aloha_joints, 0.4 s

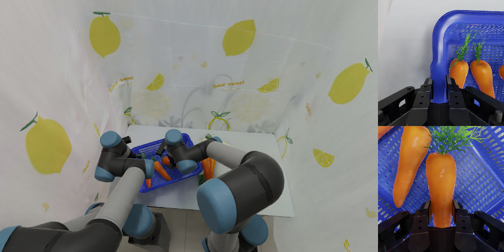R joints -149 -78 126 -138 -90 -40, 320 119 57, 0 1 -100, 94 -33 0, 30. L joints -180 -110 147 -130 -97 -24, 278 331 100, 5 -12 -99, 40 -91 14, 17. Camera -132 32 1089, 57 2 -82, 7 -100 2
[-3.147, -1.924, 2.574, -2.275, -1.696, -0.421, 0.20, -2.600, -1.364, 2.198, -2.416, -1.564, -0.695, 0.35]

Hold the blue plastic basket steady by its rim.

[-3.147, -1.924, 2.574, -2.275, -1.696, -0.421, 0.00, -2.599, -1.342, 2.208, -2.445, -1.564, -0.694, 0.00]
